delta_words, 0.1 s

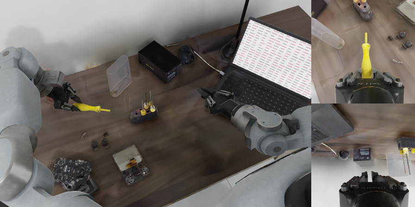R 148 830 565, -50 42 76, -83 0 -55, 11. L -263 921 558, 36 92 15, -14 21 -97, 25. Camera 971, 0 85 53, 100 0 0

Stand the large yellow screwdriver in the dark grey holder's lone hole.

R open 1 L up 1 tipaway 0 close 12
